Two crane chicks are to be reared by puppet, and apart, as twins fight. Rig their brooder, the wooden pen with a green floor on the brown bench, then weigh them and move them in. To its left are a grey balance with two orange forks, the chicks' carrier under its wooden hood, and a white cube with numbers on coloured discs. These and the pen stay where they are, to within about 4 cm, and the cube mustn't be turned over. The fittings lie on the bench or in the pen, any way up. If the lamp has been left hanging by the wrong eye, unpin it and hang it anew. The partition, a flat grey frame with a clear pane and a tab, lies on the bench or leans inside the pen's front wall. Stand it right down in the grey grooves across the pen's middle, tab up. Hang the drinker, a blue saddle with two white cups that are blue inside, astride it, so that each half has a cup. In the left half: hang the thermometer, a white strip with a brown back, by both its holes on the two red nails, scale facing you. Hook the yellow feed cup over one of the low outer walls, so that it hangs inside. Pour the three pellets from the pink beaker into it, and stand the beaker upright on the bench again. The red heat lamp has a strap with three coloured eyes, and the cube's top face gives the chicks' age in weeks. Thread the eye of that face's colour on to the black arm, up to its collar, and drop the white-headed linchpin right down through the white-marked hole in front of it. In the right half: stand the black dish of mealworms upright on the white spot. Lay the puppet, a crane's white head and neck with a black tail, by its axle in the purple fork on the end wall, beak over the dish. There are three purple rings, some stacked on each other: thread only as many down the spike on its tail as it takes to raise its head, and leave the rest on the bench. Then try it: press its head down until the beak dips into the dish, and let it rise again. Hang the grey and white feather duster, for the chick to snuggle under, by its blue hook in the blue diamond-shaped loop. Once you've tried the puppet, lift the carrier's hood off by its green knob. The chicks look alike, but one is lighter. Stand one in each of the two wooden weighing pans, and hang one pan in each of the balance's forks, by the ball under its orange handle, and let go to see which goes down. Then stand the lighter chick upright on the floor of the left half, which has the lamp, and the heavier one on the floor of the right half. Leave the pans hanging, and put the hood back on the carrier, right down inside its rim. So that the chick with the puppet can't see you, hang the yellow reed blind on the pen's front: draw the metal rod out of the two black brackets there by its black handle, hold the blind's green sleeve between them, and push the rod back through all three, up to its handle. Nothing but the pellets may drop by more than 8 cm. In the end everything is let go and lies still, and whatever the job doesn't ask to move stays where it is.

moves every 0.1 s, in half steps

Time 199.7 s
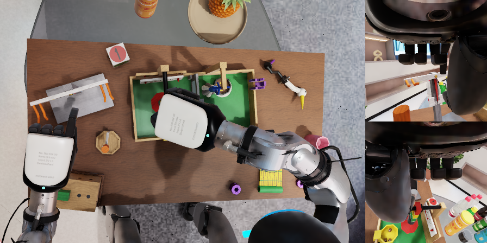C601 R524661243487595529596520479013e595629209 L474675240520572567518430570042e465613174

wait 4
R502506500
R502510500
R500512500
R498512500
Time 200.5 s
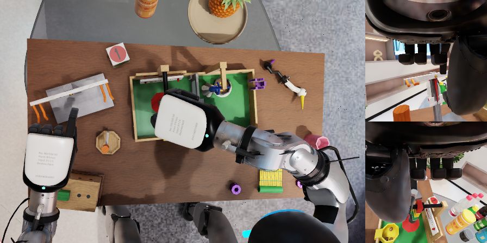C601 R524662242487595529596519478013e595630209 L474675240520572567518430570043e465613174

R498512500
R498514500
R498516500
R500516500
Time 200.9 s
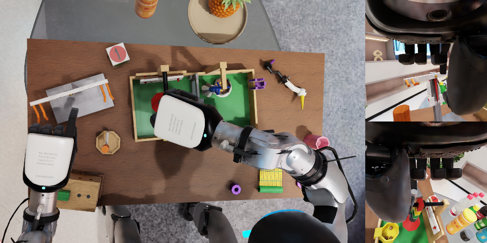C601 R524665242487595529596519479013e595631209 L474675240520572567518430570043e465613174

R500512498
R498514498
R498516498
R498514498
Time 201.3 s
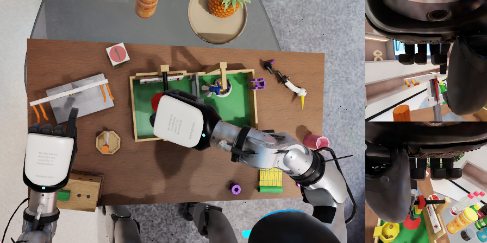C601 R524667242488595530596519478013e595632208 L474675240520572567518430570043e465613174

R498508498
R500504498
R500504498
R498504498
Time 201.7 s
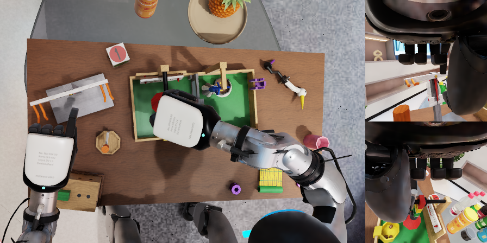C601 R524668243487595530596519478013e595632208 L474675240520572567518430570043e465613174

R498502498
hold
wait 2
R500500498500500500524
R500500498500500500524
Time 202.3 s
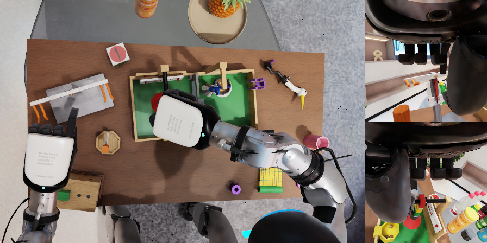C601 R524668242487595529596519479018e595633208 L474675240520572567518430570043e465613174

R500500498500500500512
R500498500500500500505
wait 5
R493488486
R489476471
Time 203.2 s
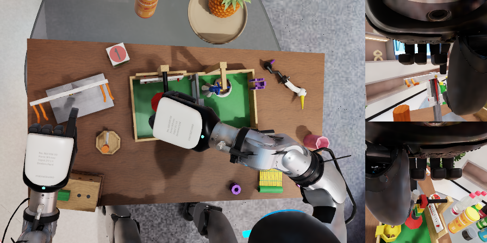C601 R524667241488595529596519479023e595633208 L474675240520572567518430570043e465613174

R484466461
R482462459
R513450489498512506500
R547438520497524510500
